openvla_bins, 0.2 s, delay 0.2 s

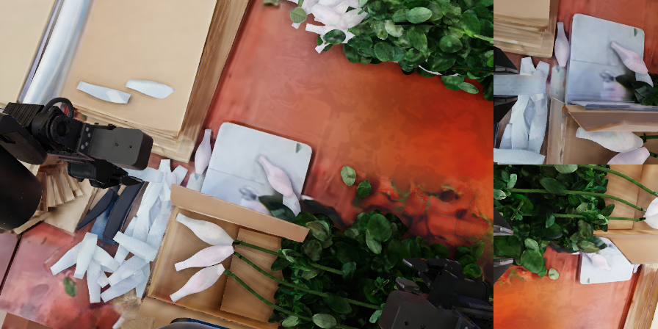R 230 153 774, -26 -24 93, 30 -94 -16, 24. L -182 9 895, 41 27 87, -22 96 -20, 22. Camera 1002, 0 -20 -98

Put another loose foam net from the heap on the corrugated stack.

128 128 128 128 128 128 56 131 107 128 127 128 129 37
